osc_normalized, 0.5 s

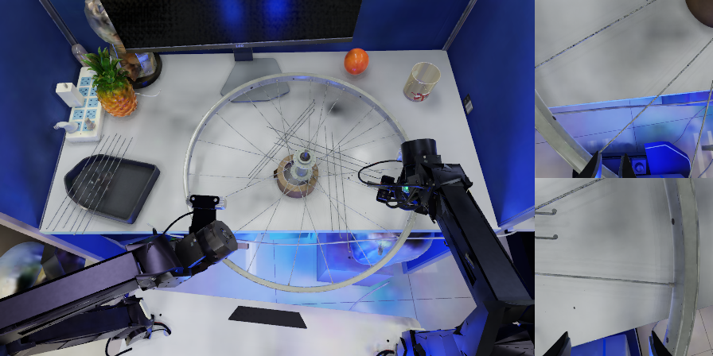R 339 -269 101, 27 -5 -96, -19 -98 0, 43. L 201 135 131, 52 -9 -85, 0 -99 10, 11. Camera 12 -14 886, 40 7 -91, 11 -99 -2

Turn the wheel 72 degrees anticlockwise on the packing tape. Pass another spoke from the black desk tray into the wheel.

[-0.274, 0.048, -0.013, -0.001, -0.006, -0.253, 0.00, -0.026, 0.318, -0.010, 0.018, 0.003, -0.040, 0.76]
